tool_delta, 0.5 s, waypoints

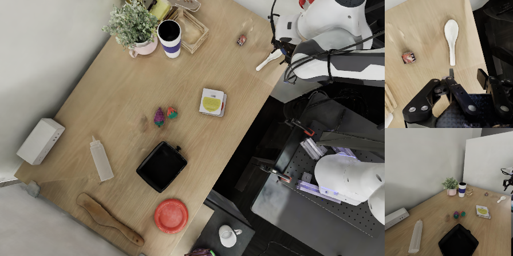R 326 759 334, -2 100 4, 60 4 -80, 48. Camera 902, 0 100 8, 100 0 0

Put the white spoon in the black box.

R526482543494498495501
